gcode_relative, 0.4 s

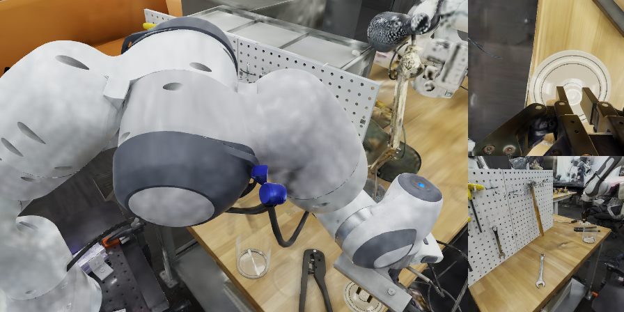R 572 -286 30, 0 1 -100, -19 98 1, 21. Camera 114 -449 756, 41 65 -64, 84 -54 0

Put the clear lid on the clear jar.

G91 G1 X-20.6 Y25.8 Z46.5 A0.1 B-0.1 C0.2 S0.0
